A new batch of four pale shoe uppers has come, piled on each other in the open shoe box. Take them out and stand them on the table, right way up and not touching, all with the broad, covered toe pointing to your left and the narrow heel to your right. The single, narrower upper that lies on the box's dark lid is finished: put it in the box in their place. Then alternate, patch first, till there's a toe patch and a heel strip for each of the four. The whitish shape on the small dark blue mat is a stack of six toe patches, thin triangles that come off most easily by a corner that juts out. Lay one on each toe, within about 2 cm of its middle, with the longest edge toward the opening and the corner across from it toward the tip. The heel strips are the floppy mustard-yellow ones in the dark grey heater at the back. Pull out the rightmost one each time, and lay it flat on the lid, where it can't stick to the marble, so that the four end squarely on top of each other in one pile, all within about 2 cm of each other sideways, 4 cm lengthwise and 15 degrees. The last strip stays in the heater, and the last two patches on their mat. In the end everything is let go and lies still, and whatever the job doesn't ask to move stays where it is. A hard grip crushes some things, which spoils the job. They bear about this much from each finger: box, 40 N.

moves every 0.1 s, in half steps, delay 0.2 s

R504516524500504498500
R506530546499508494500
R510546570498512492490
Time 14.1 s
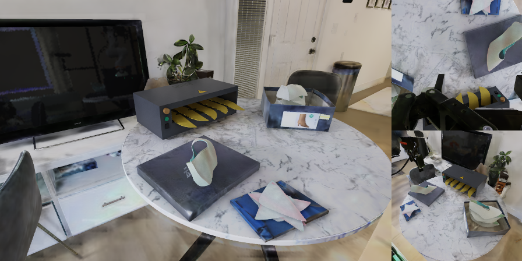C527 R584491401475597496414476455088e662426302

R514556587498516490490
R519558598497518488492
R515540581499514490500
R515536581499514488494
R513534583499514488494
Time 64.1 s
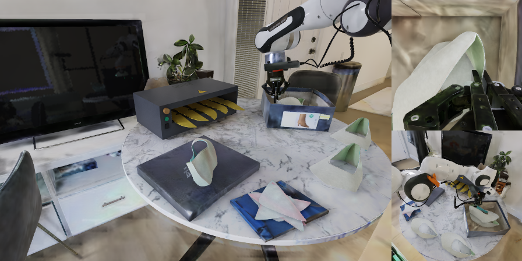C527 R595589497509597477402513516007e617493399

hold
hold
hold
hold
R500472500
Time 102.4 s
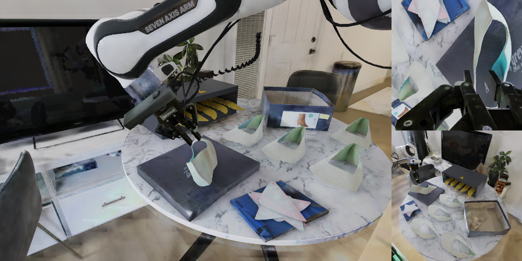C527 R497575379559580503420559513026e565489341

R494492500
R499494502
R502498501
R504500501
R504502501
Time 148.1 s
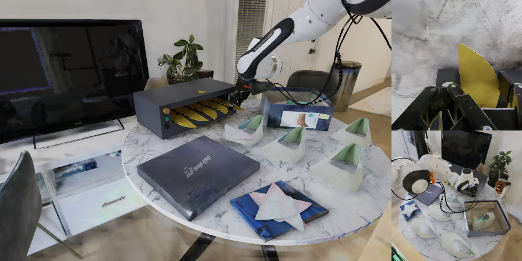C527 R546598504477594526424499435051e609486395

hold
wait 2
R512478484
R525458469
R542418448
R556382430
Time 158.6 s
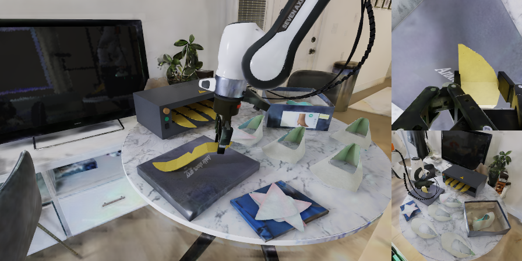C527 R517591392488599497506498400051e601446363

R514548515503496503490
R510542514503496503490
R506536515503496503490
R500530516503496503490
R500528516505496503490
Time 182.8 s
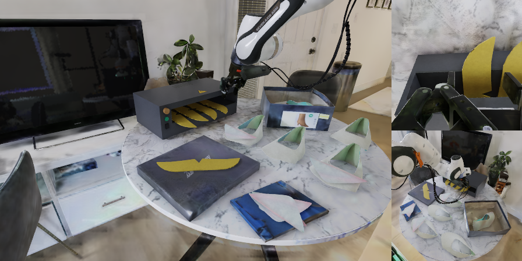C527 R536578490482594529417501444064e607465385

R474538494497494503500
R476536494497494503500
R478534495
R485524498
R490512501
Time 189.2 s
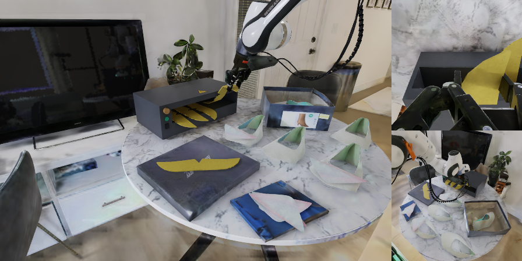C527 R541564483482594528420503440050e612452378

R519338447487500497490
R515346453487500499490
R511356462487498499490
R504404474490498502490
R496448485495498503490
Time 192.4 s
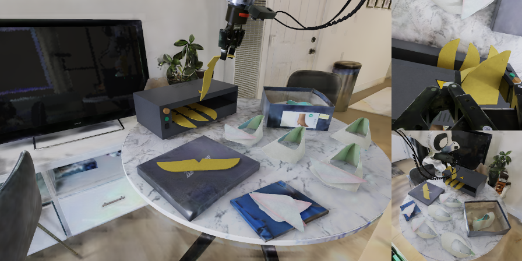C527 R524531453482598511442499418050e616437362

R465500412501472496490
R475498426501478496490
R474498424501476496490
R472500425500476494490
R468502415500472494490
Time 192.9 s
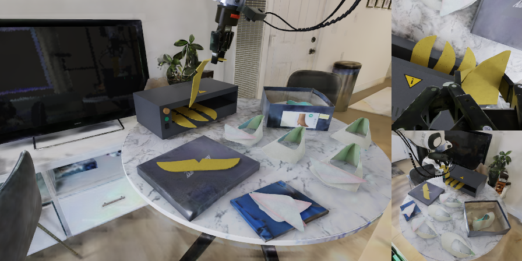C527 R515532441481598508455498410050e614437360

R478502429500478494490
R475502428500476494490
R473504426502476491490
R467506420502472491490
R475506434502478491490
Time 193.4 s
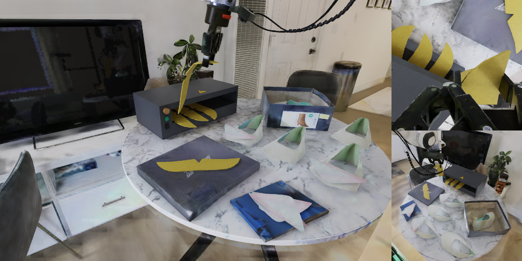C527 R506533429480598504470498405050e612437358

R471508435502476491490
R469512438504474491490
R462514433504470491490
R468512448504476491490
R464510447504476491490
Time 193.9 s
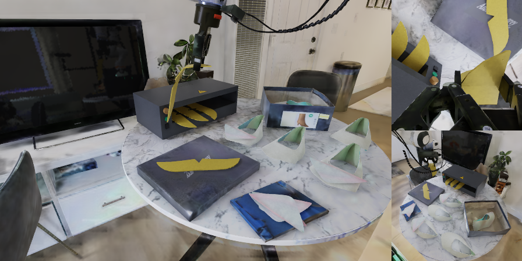C527 R499534417481598501484497401050e610437356

R459508446504474491490
R453510438506470490490
R463508452506476492490
R462514448506480492490
R462518448504484493490
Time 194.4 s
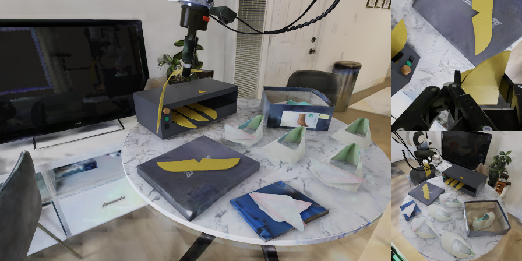C527 R490535404483598498499498400050e606439356

R471516460504488493490
R482536463504492493490
R493554467507496494490
R513574480507498494490
R529588491507502496490
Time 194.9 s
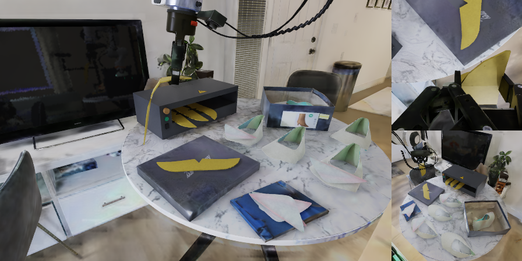C527 R484539395485599496507497400050e602441356

R541590500507504496490
R553588507508504498490
R563586511508504498490
R567584512510502498490
R558564508510502498490
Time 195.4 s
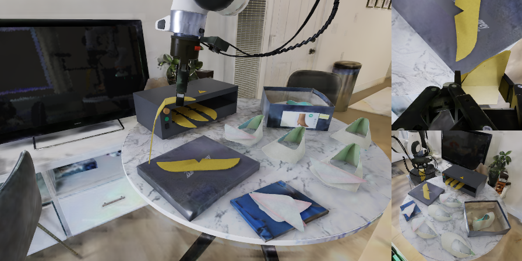C527 R489556394486599495507496400050e601443358

R557562506508500498490
R561564505508500500490
R567574505508498500490
R559562505508498500490
R561566505508498498490
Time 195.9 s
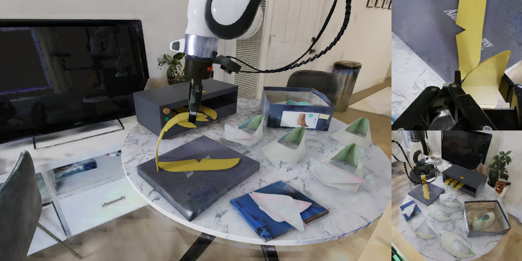C527 R497567395485599496506496400050e602444360

R561568505508498498490
R567576505508498498490
R557562504508496498490
R559564503506496499490
R559566503506496500490
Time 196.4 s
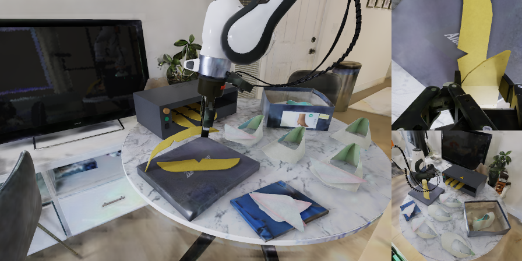C527 R507581395486599496505497400050e602446363

R563572504506496500490
R557560504506496500490
R552556503506496499490
R546548501506496499490
R542542502506496500490
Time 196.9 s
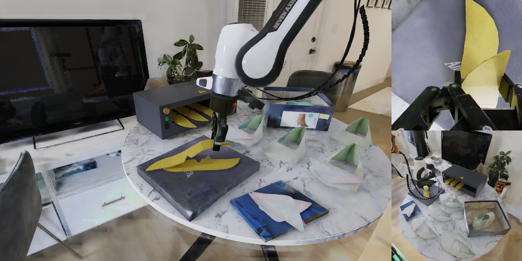C527 R514592396486599496505497400050e601448366

R537538501506496500490
R535534499506496500490
R531528498506496499490
R524518498506496499490
R520514497
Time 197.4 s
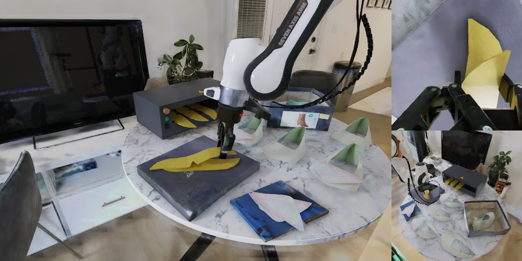C527 R520599397486599497505498400050e600451368

R520514497504496501490
R520514497504496501490
R520516497504496499490e492500492
R520516497506496499490e492500492
R518512497
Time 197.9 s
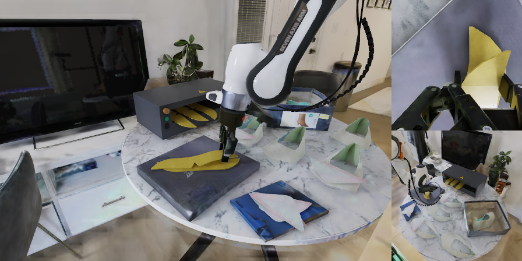C527 R521602397486599497506498400050e599452369

R515508494
R513504495
R513502495
R513500495
R513500495
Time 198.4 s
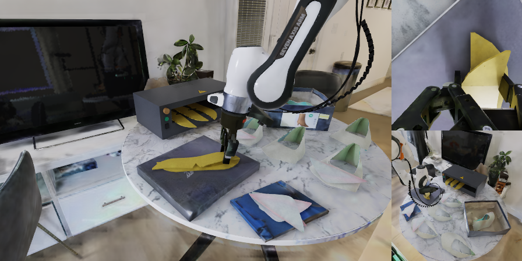C527 R521603397486599497506498400050e599453369

R513500495504498499517
R509498496502500500517
R506494499502500500517
R504492501502502500512
R502490501
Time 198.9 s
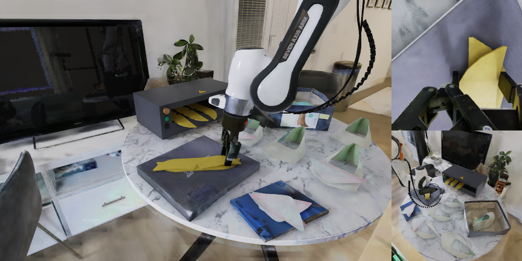C527 R523604396486599498508500400066e598453368

R502492500
R502494500
hold
hold
hold
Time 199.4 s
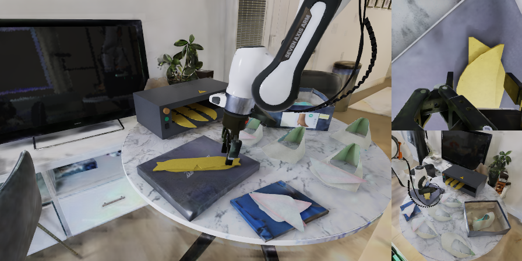C527 R523602396486599499507500400067e599451367

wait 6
R500474498
R501448496
R510428481498496499500
R523418461498492499500
R535430445497478497500
R544448437497464497500
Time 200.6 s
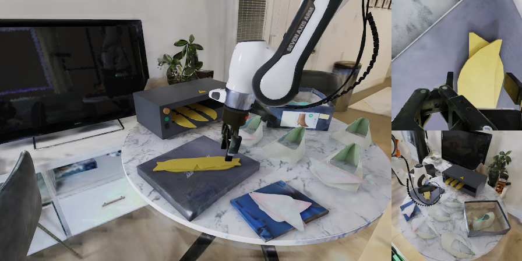C527 R522596396486599500508501400067e601448365

R548468436499452494500
R548482438499446494500
R547490440499444494500
R545494441499442496500
R543494441501442496500
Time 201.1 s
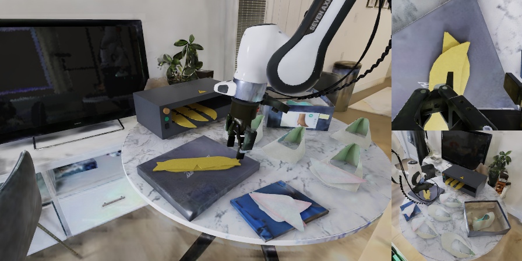C527 R530591383489599496535500406067e608441361

R541494444501442496500
R539494444501442498495
R537492445501442498495
R538492447503442497495
R536492447503442497500
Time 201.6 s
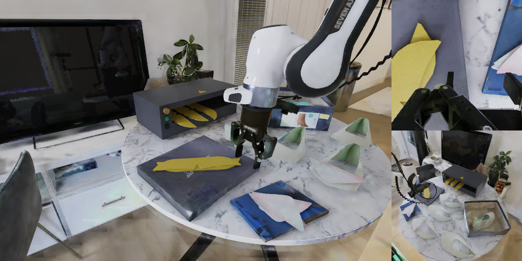C527 R537592372494600494564499423062e610438359

R536492447504442499500
R536492447504442499500
R534492448504442499500
R532492448504442501500
R530492449504442501500
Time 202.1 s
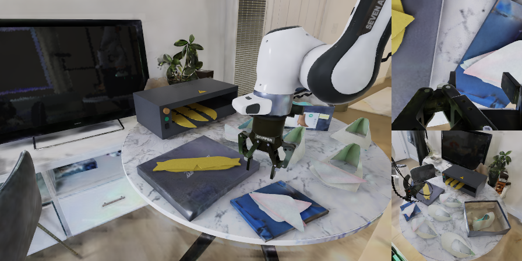C527 R543593362498600494584498446061e611436357

R530492449505442503500
R528490449503442503500
R525490446503442505500
R523490446503442505495
R521492447503444505495
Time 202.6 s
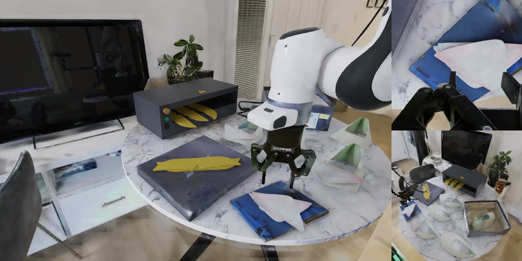C527 R551594352502600496597497477061e612435354

R511490462503458505500
R506490466501462506500
R502490468502464508500
R503490470502464508500
R500490475501470506500
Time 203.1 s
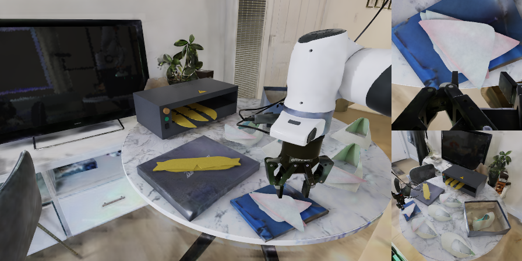C527 R556594344503600498600497504056e612433350

R497490480501474506500
R494490485501478506500
R494490483500478508500
R496492483500478506500
R496492485500478506500
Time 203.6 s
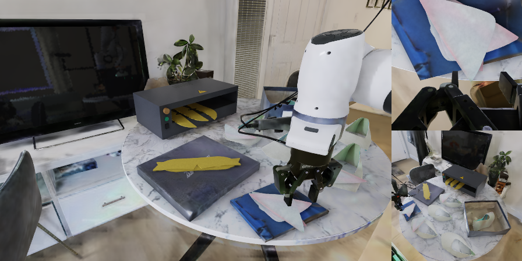C527 R558594340503600500599497516056e612432349

R495492487500480506500
R490492492500484506500
R487490497500488506500
R485490500500492506500
R484490502500494506500
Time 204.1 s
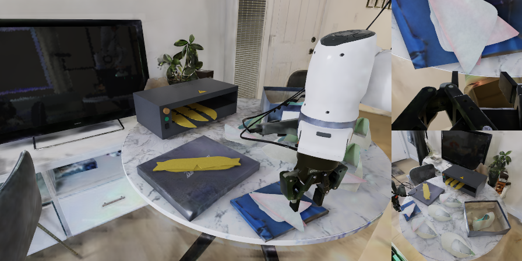C527 R560595338503600500597497524056e612432348

R484492502500494506500
R484492502500494506500
R488492501500494506500
R492494500
R496498501
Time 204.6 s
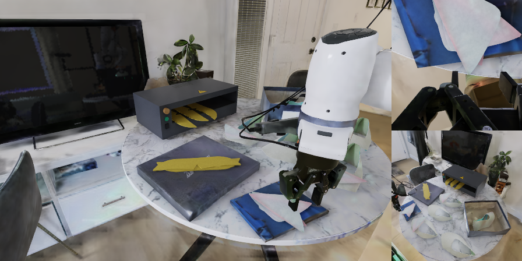C527 R558594338501600500597499526056e612432347

hold
hold
hold
hold
hold
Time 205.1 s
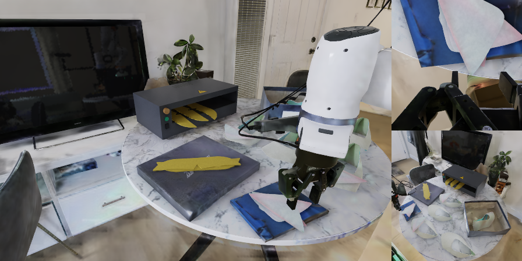C527 R558593338500600501596500528056e611432347

R500524498
R500546500
R498574499
R493596496495506497500
R490594492495508497500
R488584493495508495500
R486564493495508497500
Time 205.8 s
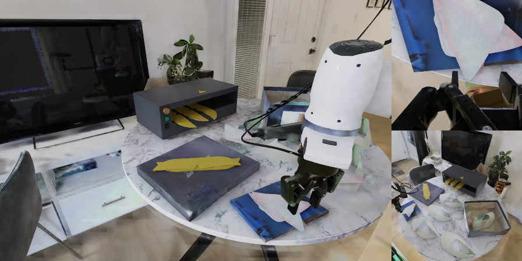C527 R560602339499600502596500529056e605437350

R484548496498506499500
R485534498498506499500
R489524497498506499500
R489520497498506499500
R491516496498506499500
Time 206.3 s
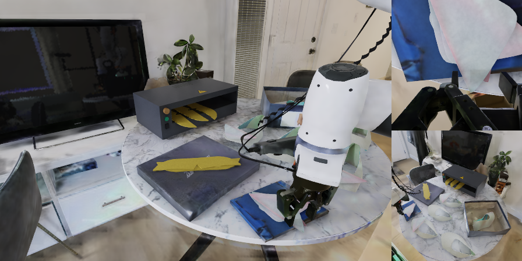C527 R559608339500600500596500529056e598443353

R493516498500506498500
R493516498500506498500
R493514498
R495512497
R498508499500502500462
R500504498500500500462
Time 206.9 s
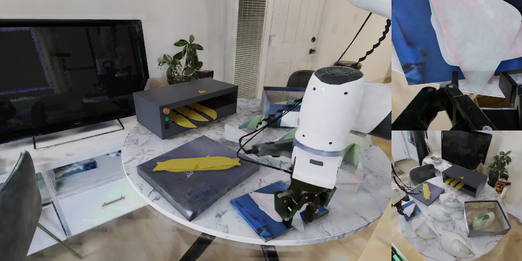C527 R558609338500600500596500526056e596444354

R500500500500500500464
R500500500
R500500500500500500504
hold
hold
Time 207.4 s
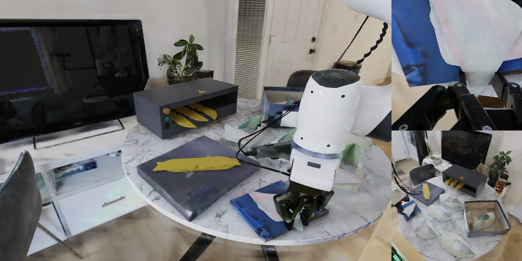C527 R558610338500600499597500526040e596445354

hold
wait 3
R500496500
R500496500500500500475
R500496500500500500475
R500498500500500500476
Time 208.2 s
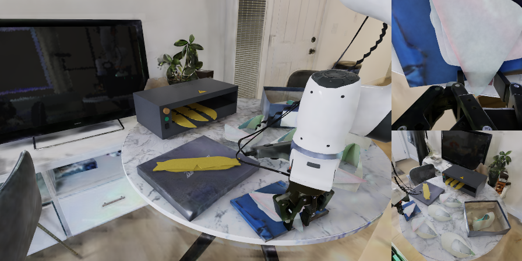C527 R558610338500600499597500525042e595445354

R500498500500500500478
R500498500500500500478
R500498500500500500478
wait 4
R502476493
R504454484
R508416483
R516382490
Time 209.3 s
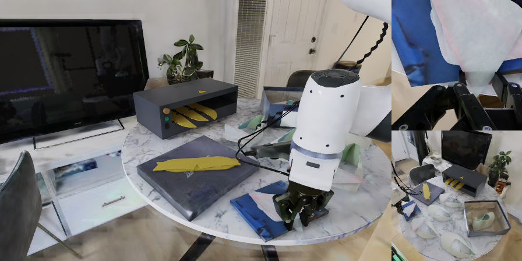C527 R556608335500600497597501524040e600441352

R526364504506496499490
R536360518510494498490
R544400528514494497490
R548440533515494496490e578442393
R543472532515494496490
